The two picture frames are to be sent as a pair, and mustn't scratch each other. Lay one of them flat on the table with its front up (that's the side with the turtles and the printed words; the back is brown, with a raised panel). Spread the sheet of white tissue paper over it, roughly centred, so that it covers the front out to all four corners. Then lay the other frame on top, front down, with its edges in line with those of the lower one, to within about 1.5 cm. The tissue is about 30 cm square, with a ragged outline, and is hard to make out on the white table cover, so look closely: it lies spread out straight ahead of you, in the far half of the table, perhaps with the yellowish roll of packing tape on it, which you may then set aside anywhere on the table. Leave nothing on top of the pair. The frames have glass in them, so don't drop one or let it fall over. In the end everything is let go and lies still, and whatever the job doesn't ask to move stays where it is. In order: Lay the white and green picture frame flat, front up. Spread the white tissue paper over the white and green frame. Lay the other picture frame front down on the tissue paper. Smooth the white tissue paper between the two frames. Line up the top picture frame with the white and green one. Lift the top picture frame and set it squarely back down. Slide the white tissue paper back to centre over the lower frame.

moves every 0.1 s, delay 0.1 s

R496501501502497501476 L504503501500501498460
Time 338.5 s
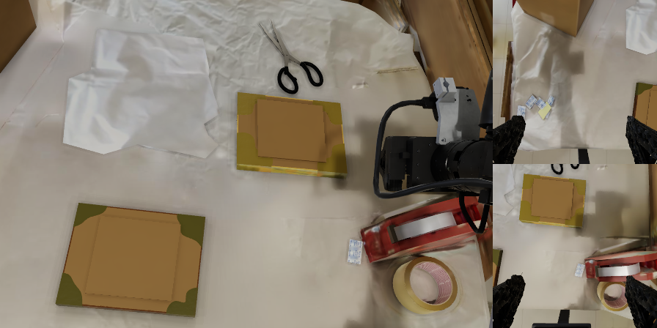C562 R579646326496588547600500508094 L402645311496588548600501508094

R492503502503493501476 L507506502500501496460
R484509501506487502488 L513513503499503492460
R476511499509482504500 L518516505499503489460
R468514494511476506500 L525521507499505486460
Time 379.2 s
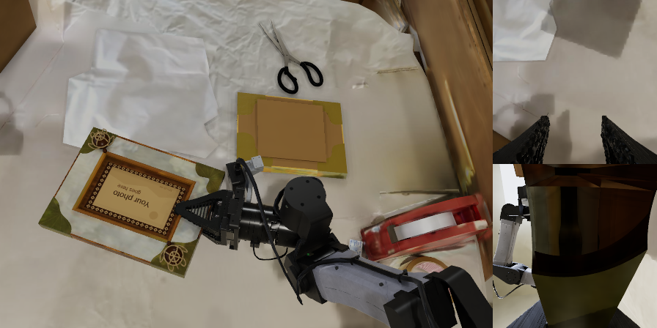C562 R499679316402514515513599498018 L422687340553583513508511401050

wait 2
R498504497501497499490
R496508495500495498490
R492516490500489495490
R488525486498485493490
R484538483495481490490
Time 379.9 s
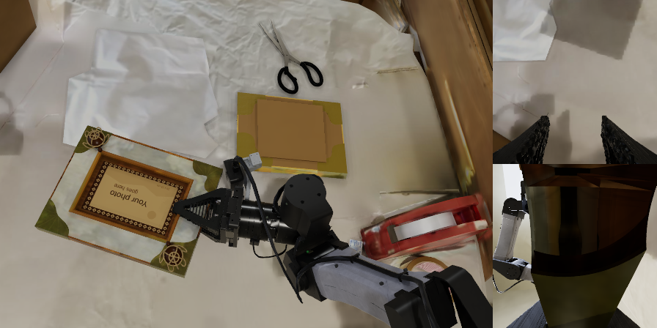C562 R498677315401512511513599503018 L422687340553583513508511401050

R481549477492478488490
R481552477491478488490
R483550478492480489490
R488548483493485491490
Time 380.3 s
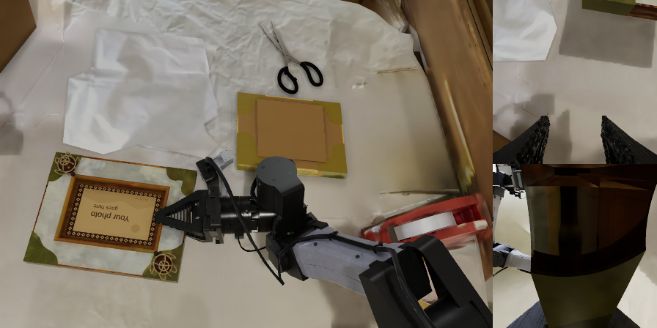C562 R492685313402519493518598507018 L422687340553583513508511401050

R493546485494489493490
R497538486493492494490
R500534487493494495490
R500529489494495496490
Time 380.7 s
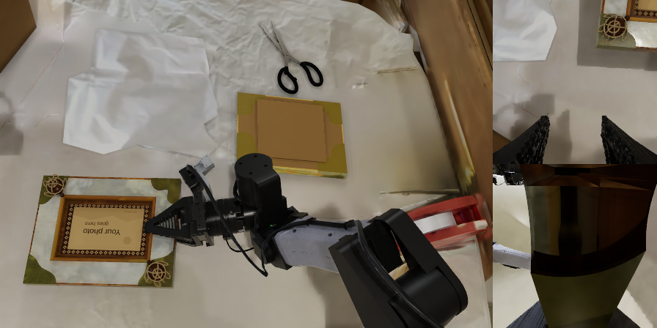C562 R489694312404523486522597508018 L422687340553583513508511401050

R501528490494496497490
R501526489494496497490
R501523489494496497490
R502523488494496497490
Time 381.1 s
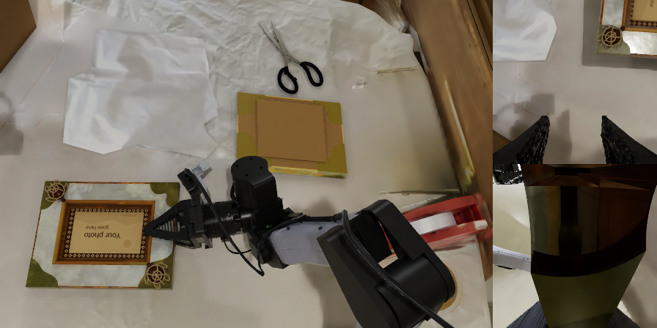C562 R488698312404524485523597507018 L422687340553583513508511401050

R502524488494496497490
R502524487493496497490
R503523487493496497490
R503520486493496497490
